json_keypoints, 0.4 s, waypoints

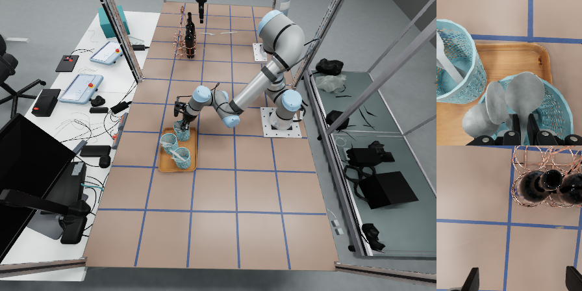R 556 -245 325, 3 -4 -100, 7 -100 4, 88. L 634 504 104, 41 2 -91, 5 -100 0, 12. Camera 449 1137 1026, -3 -49 -87, -100 -1 4
{"right": {"points": [552.6, -239.8, 445.1, 552.6, -191.3, 322.9, 559.9, -298.5, 327.6]}, "left": {"points": [584.0, 501.8, 212.8, 634.5, 487.6, 103.7, 633.0, 519.9, 103.6]}}

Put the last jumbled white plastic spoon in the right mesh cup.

{"left": {"points": [577.9, 501.6, 215.6, 628.5, 493.7, 106.6, 627.6, 513.8, 106.6]}}
